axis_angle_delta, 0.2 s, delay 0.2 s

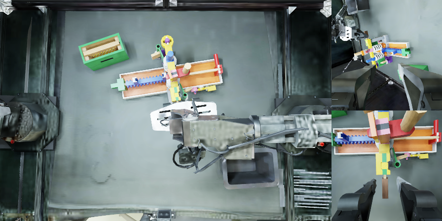R 48 -42 164, 26 4 -96, 15 -99 0, 36. L 16 311 334, 0 -71 -70, 5 70 -71, 35. Camera -5 -7 717, 7 1 -100, 1 -100 0

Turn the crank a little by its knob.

right position: 0.3 -0.1 6.8; rotation: 0.07 0.45 -0.89 10.1; gripper: 3.7
left position: -0.1 -0.8 -0.7; rotation: 0.89 0.33 0.31 2.2; gripper: 3.5
